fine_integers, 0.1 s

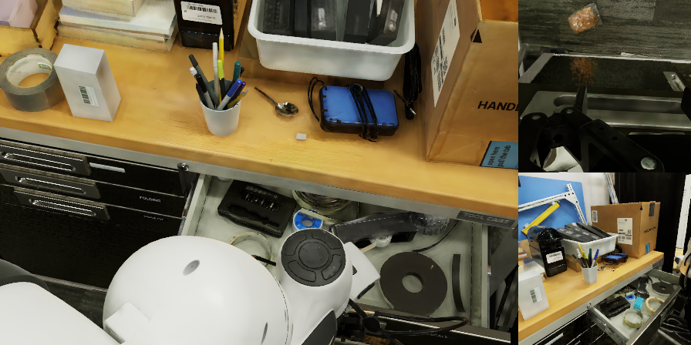R 336 -105 -88, 12 -3 -99, -17 98 -5, 87. Camera 10 -135 839, 51 19 -84, 35 -94 0
33579,-10531,-8821,-2667,30136,-587,8709

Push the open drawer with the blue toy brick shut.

39794,-10090,-9791,-2370,29857,-673,8760
